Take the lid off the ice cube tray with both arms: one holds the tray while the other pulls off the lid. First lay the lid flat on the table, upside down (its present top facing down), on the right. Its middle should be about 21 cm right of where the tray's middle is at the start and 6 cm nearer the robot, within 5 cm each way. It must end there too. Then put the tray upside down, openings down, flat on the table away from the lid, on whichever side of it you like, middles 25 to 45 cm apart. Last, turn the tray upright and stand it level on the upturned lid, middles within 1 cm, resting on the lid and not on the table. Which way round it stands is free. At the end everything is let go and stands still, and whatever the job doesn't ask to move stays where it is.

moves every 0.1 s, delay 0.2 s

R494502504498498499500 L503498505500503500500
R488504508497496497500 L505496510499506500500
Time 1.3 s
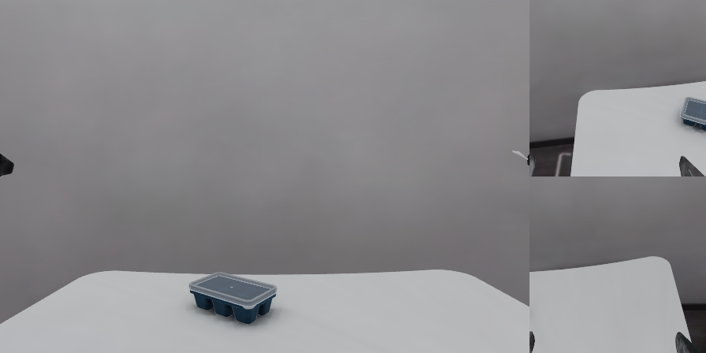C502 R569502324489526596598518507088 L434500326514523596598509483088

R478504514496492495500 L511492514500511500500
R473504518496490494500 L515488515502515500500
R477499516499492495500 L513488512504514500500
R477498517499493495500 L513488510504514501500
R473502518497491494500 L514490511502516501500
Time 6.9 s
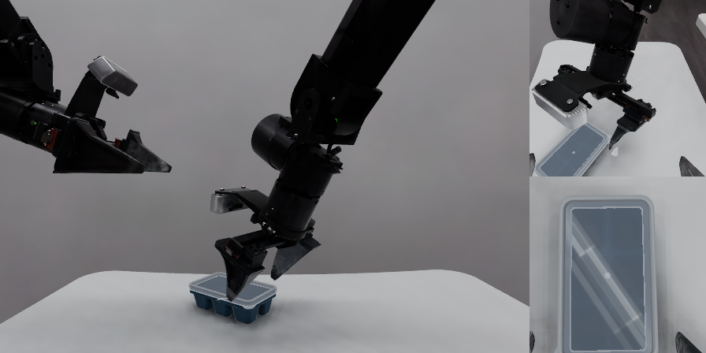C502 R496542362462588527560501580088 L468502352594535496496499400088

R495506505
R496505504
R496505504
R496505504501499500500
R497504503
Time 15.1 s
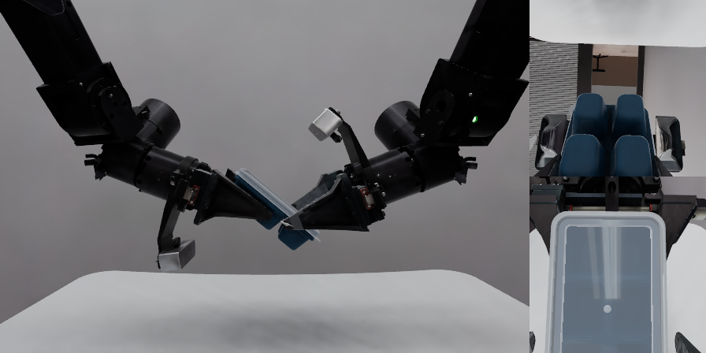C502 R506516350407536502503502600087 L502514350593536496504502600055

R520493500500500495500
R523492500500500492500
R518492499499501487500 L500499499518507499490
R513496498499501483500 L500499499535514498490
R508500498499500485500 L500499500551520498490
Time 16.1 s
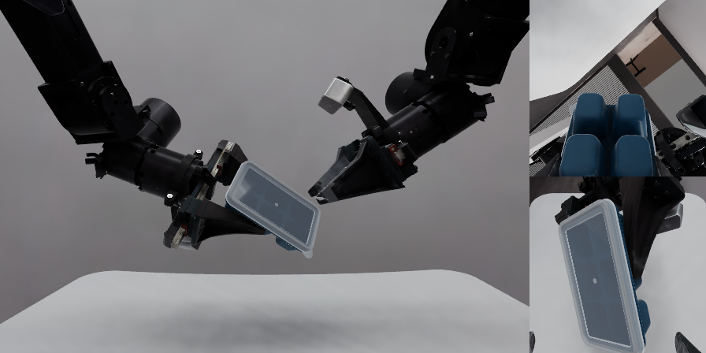C502 R515510350416554502503502600088 L502514350593537496530430565055

R502504500 L500500500564524497490
R502504500 L500499500564524497490
R502503500 L500499500564524498490
R501502499 L500499500564525498490
L500499499564525498490
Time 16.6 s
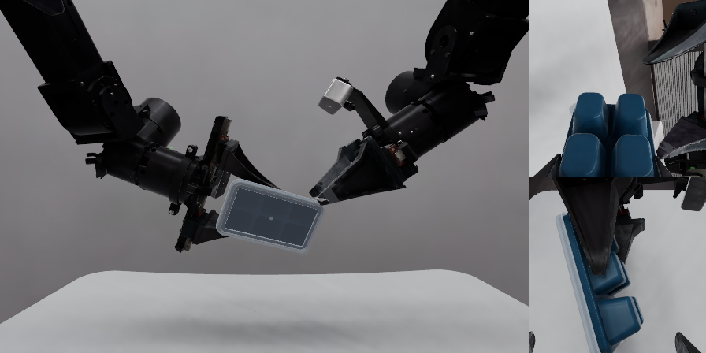C502 R515510350417556502504501600088 L502515350593536496533411468055

L501499499564524497490
R497503501 L501498500559522497490
R493505501 L501498500555521497490
R485510501 L500498500535513498490
R482513501 L500498500517506499490
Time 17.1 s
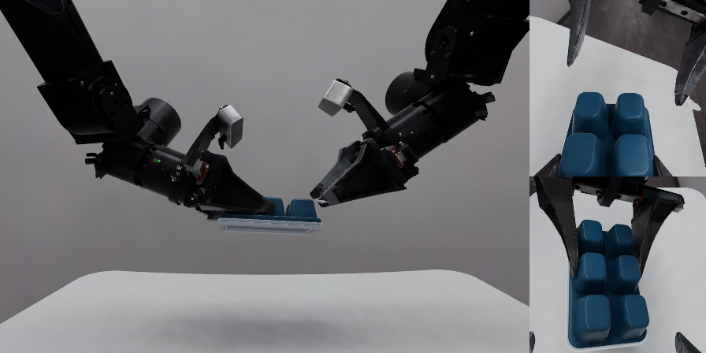C502 R515511350417556502504501600088 L502515350593536496505476403055

R486511501 L500498500506502499490
R489508502 L501498500503501499490
R490508503
R489508502
R491507501
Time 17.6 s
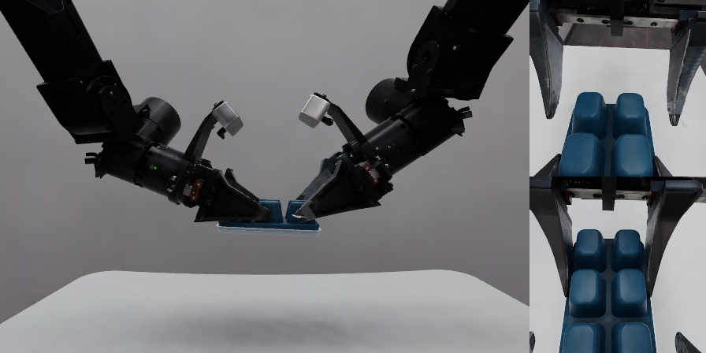C502 R509515350417556502503501600088 L502515350593536496497497400055

R492506501
R495505501
R495505501
R495506502
R493506501
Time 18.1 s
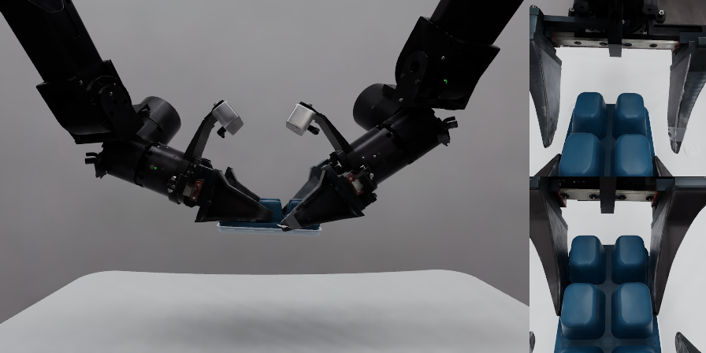C502 R505517350417556502503501600088 L502515351593536496497498400055

R495504501
R497502501
R499502502
R499502501
R499502501
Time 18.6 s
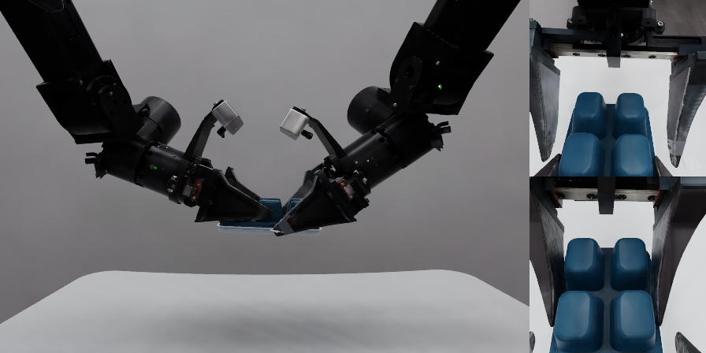C502 R504518350417556502503501600088 L502514350593535496496498400055

R499502501
R500501501
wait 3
R501500501500500500493
R502500501500500500493
R502500501500500500467
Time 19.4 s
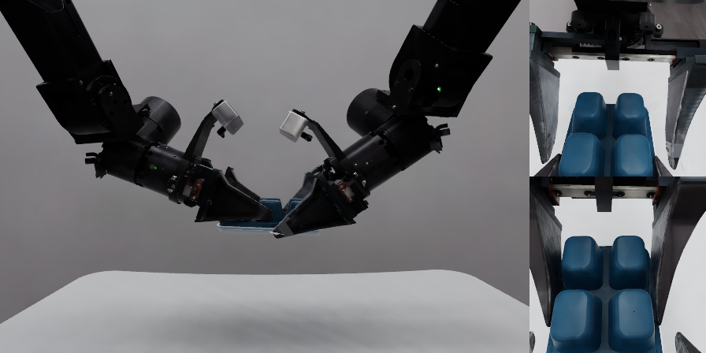C502 R504519350417556502504501600086 L502514350593535496496498400055

R501500500500500500470
R501500500500500500483
R501500500500500500484
R501500500500500500484
R501500500500500500484
R500503500
R500506499
R500508500
R501510500
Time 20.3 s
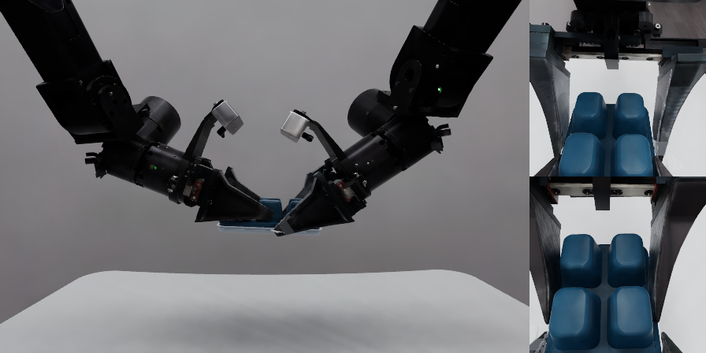C502 R504519351417556502504502600068 L502515351593536496497498400055

R501511500
R501512500 L501497500
R502511500 L501497499
R503510500500501497490 L501496499
R503509499499501497490 L502496499
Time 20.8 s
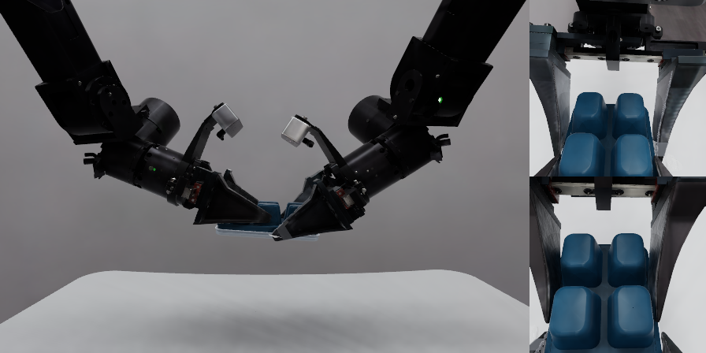C502 R503520351416554502503501600068 L502516351593537497498497400055

R503509500499501497490 L502496499
R503510499499501497490 L502496499
R503509499499501496490 L502497498
R502508499499501497490 L501497499
L497507502499498504490
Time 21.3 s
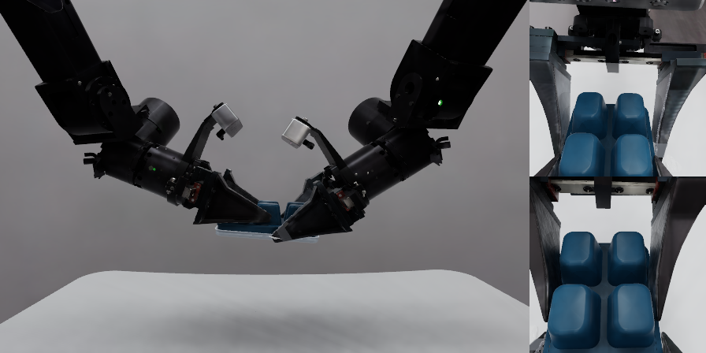C502 R504522351416555502503501600068 L502514350594535496496498400055

R498495500 L495510505499496505490
R498495500 L496509505499496505490
R498496500 L497507503499497503490
R498496500 L498504502
R499497500 L499502501
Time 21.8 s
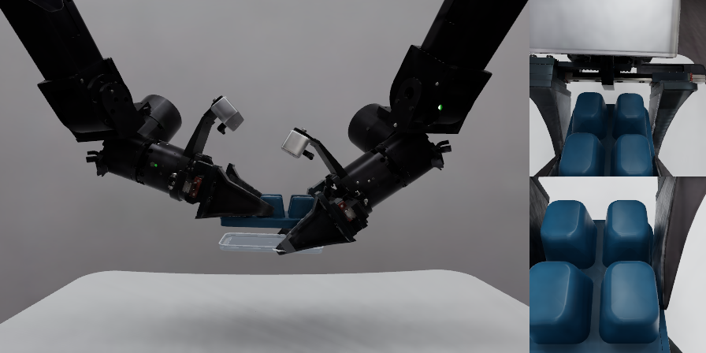C502 R504524351418557502504502600068 L503513350594534495495499400055

R500498500 L499502501
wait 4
R504503500
R508507500
R518515499500501499490
R527523499500502499490
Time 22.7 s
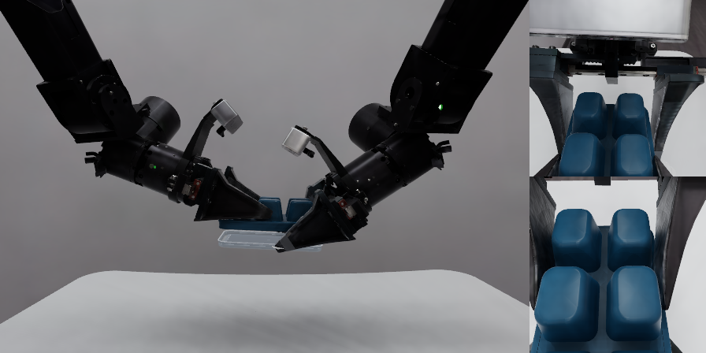C502 R505523350417556502504502600068 L502514351593535496496498400055

R532526498500505499490
R533524498500507499490 L499501500
R529519499501507499490
R530518499501508498490 L495503500
R533518499500510498490 L492506500
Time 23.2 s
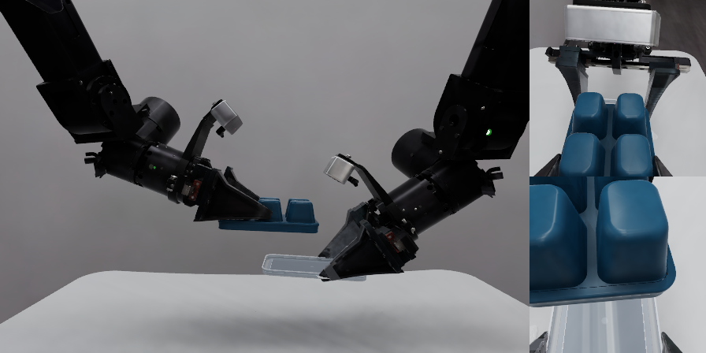C502 R518532350418557509512502599068 L502514351593535496496498400055

R535519500500511498490 L490507499
R535520502501512497490 L486509498
R534521501500511497490 L483511497
R529521500499509497490 L484511497
R522523499499507497490 L481512498
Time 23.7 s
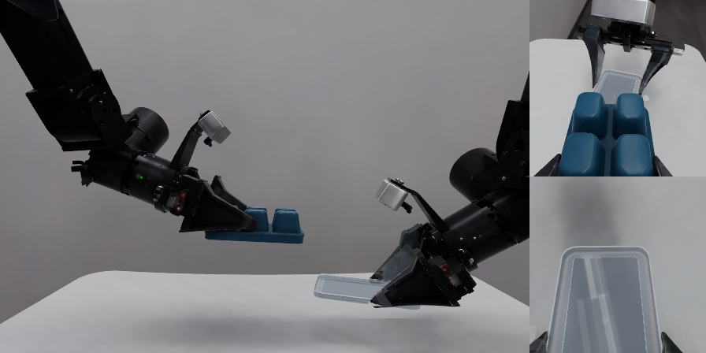C502 R534539350421557522528501596068 L497518351593536497498498400055

R518526499500506498490 L478514498501502498490
R511523498500504498490 L475517497500502498490
R505518498 L474517497
R502511499 L475516497500502497490
R501507498 L475515498501502497490
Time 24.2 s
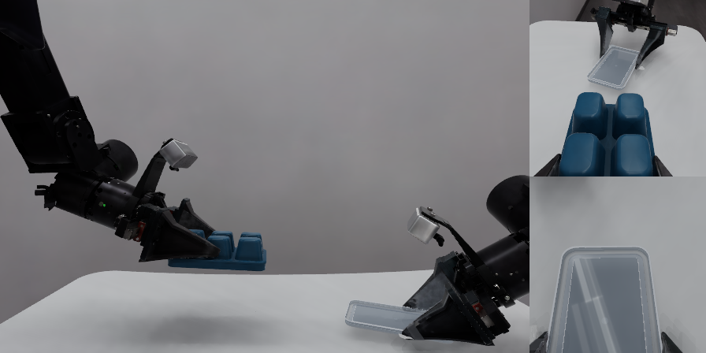C502 R542548350425559530537501593068 L486526352593536497498498400055

R501505498 L476514497501502497490
R501506497 L479512497500502497490
R501506497 L485508496500502497490
R501505497 L489505496500501497490
R501504497 L491504497500501497490
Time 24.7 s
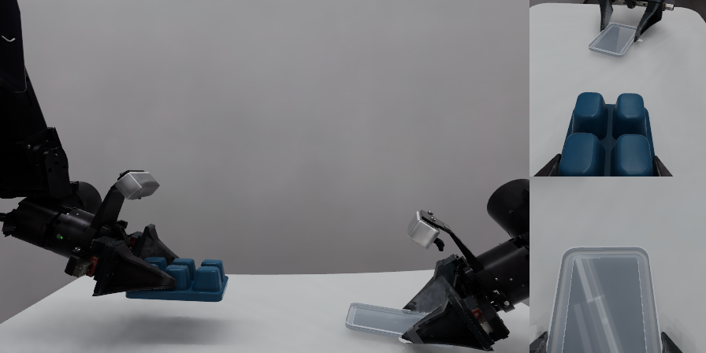C502 R542549350425558531537500593068 L474534352594535497497498400055

R500503498 L492503498
R500502499 L493502498
L494501497
L497500497
L497499497499501497490
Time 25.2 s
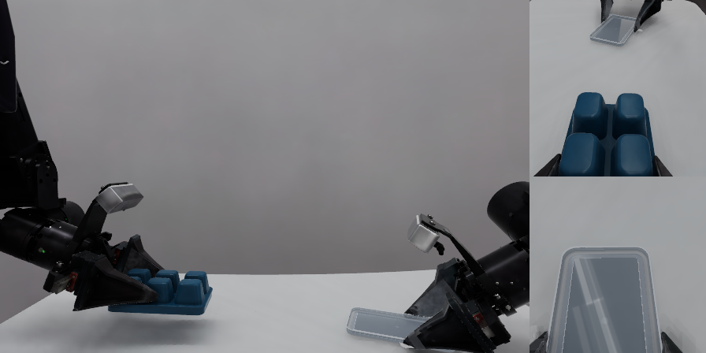C502 R542550350426560530538500593068 L469538352594535497497499400055

L496500498499501497490
L495500497499500497490
L497499497
L500497498
R500501500499500500521 L502497497
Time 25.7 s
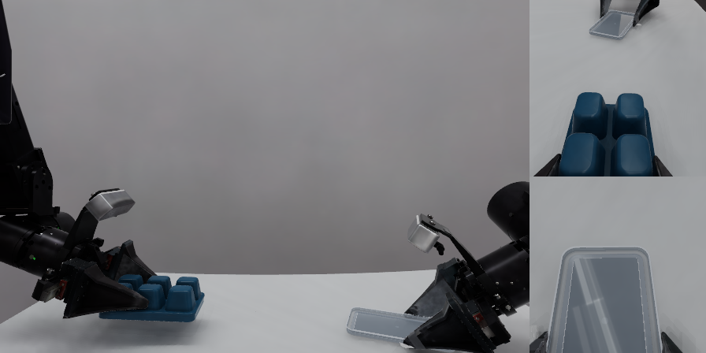C502 R542550350426560530538500593068 L467539352594535496496500400055

R500500500499500500521 L502496498
R500501499499500500515 L502496498
L502496497
L501498498
L501499499
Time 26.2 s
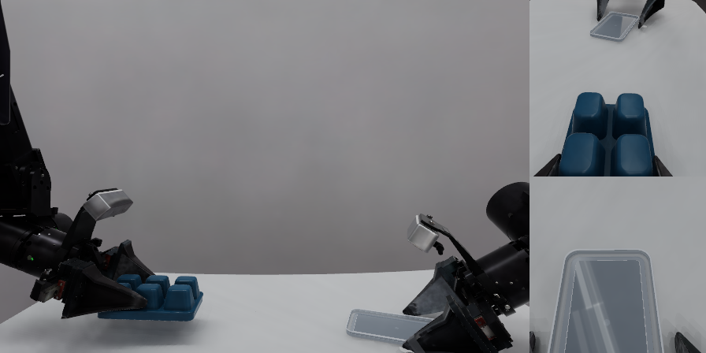C502 R542550350425559530537501593087 L467539352594534497497499400055

hold
hold
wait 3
R501492500 L500506500
R501483500 L500513500
R500472500 L500518500
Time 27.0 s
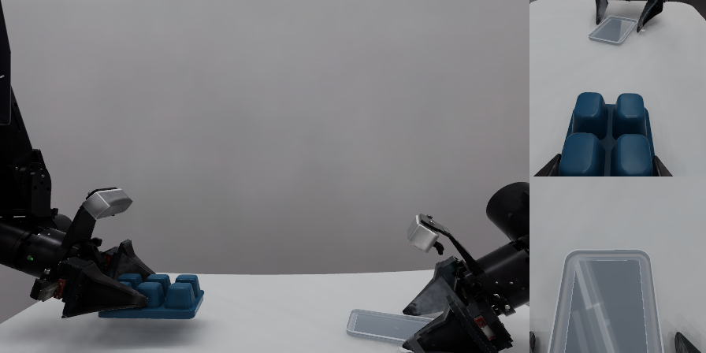C502 R542550350425560529537501593087 L467539352595532496496499400055

R498464502502499502500 L500519501500500499490
R498466501502499502500 L500514501
R497470501 L499508500
R497480501502499502500 L499502501
R497489501502498502500 L499502501
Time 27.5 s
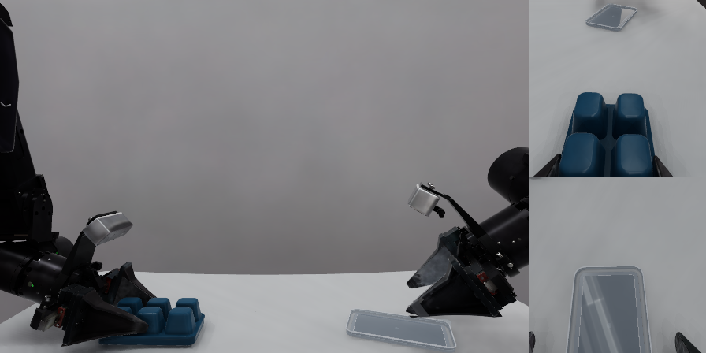C502 R543539349427562529539502592088 L467546351595531496496497400055

R497493501502498502500 L499501501501500500535
R497493502502498502500 L498501501501500500535
R497493503503498502500 L498501501501500501526
R497493503503499502500 L497502500500500501508
R497494502503499502500 L496496500
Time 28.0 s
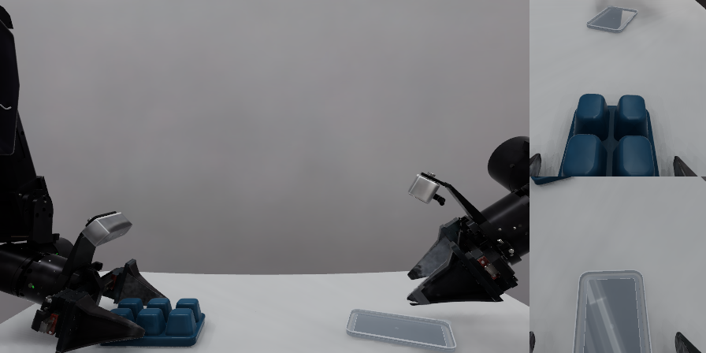C502 R543537349427562529539503592088 L467546352595530496496498400084

R497495501502499502500 L495490500
R498497500 L495485500
R499498499 L495484501
L495487501
L496490500
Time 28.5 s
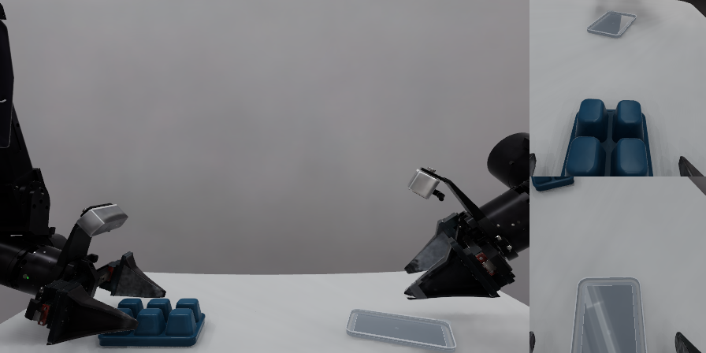C502 R542535350426560530538501593088 L466543351595530496496497400087

L497494500
L497494500
L497493501
L497492501
L497492501
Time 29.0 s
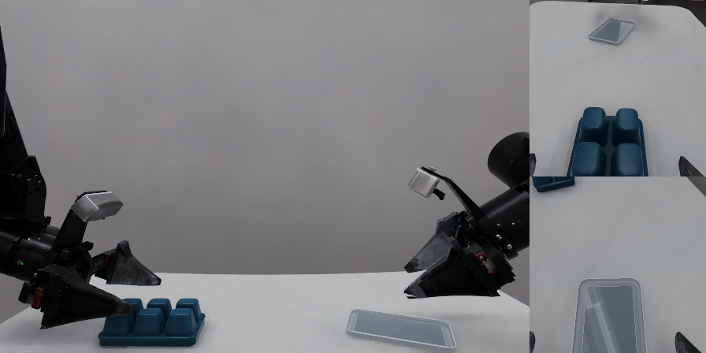C502 R542535350426560530538501593088 L465539351595530496496497400087

L497494500
L498497501
hold
hold
hold
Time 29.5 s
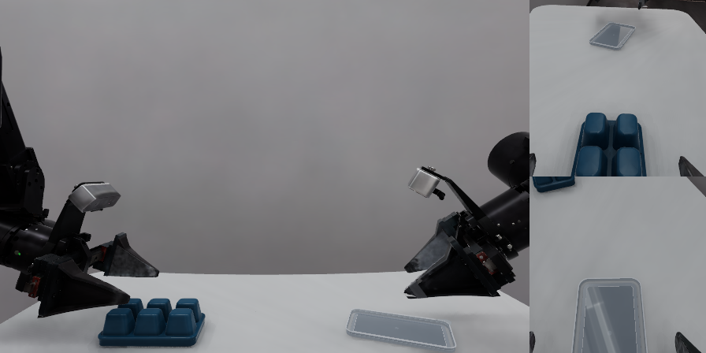C502 R542535350426560530538501593088 L464536352595530496496497400087

hold
L500505500
L503510500
L505515499
L506517498499500502500
L505515499
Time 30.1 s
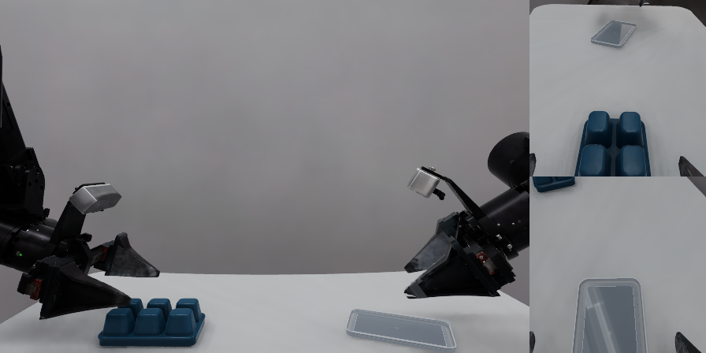C502 R542535350426560530538501593088 L464538352595531496496499400087

L504513500
L503512499
L503511499
L503510499
L504511498
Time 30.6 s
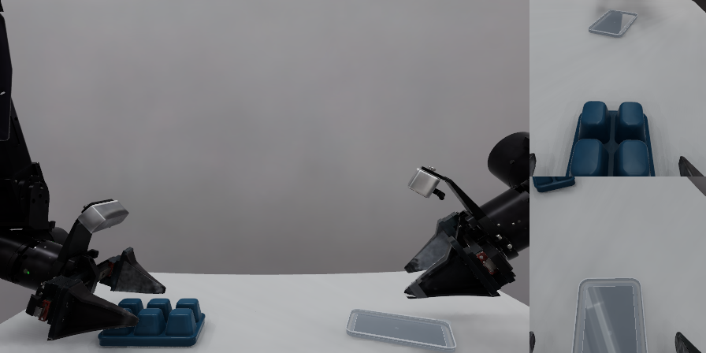C502 R542535350426560530538501593088 L466543352595532496496499400087

L503509498
L502506499500500501479
L501504499500500501479
L501504499499500501487
L500503499
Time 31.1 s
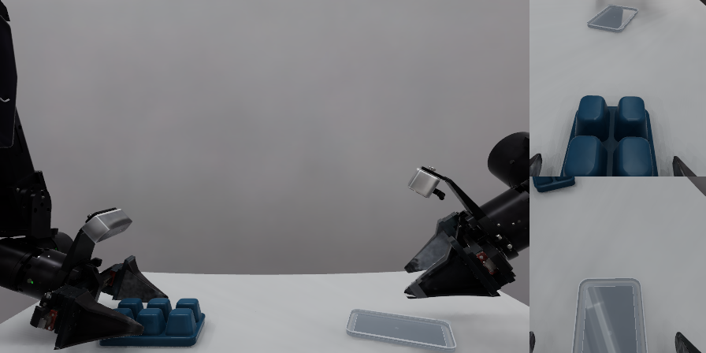C502 R542535350426560530538501593088 L467545352595532496496499400074

L500503499
L500502499
hold
L500501500500500500470
L500501500500500500470
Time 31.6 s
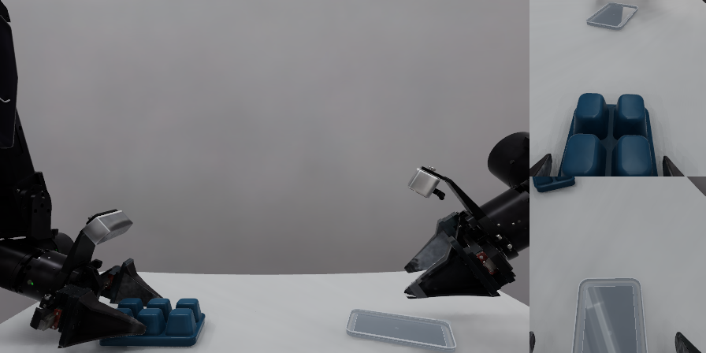C502 R542535350426560530538501593088 L467546351594533496496499400067

L500500500500500500482
L500500500500500500483
L500500500500500500483
L500500500500500500483
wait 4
L501493500
L502486500
L510475500
L517466501
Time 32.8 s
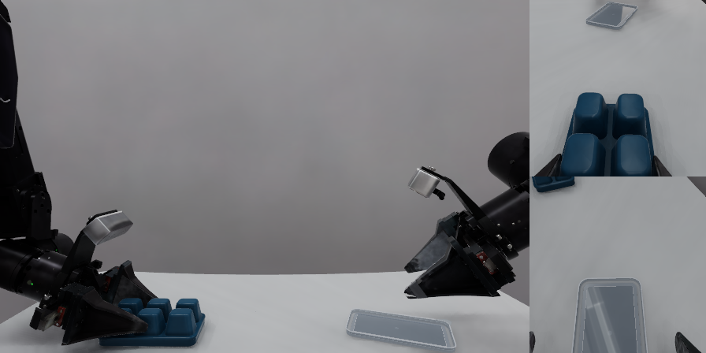C502 R542535350426560530538501593088 L467545351594533496496498400054

L517469502
L519471502
L521470501500499500490
L525467501
L524467502501499500490
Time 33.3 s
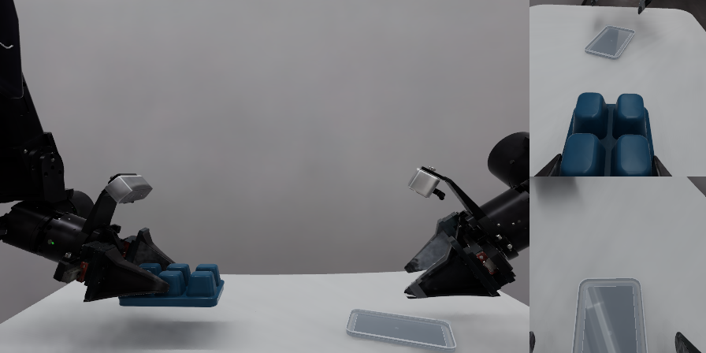C502 R542535350426560530538501593088 L475533351594534495496498400054

L524467502
L523468502500500501490
L521471502
L518474501
L510483501483492500490
